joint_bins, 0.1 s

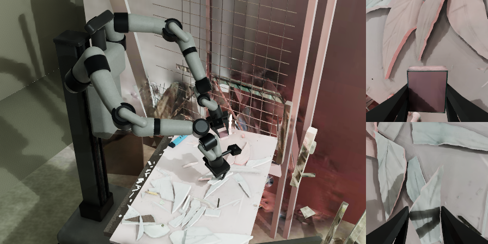R joints -48 25 -38 -69 3 56 -60, 572 -166 76, 10 32 -94, 77 -62 -13, 37. L joints -87 17 -110 -71 71 28 -5, 514 100 81, 40 -8 -92, -86 -39 -34, 39. Camera 883 -1453 1231, -28 78 -56, 94 34 0

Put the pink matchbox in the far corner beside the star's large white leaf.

130 113 149 141 128 139 148 96 136 125 134 146 126 125 122 106
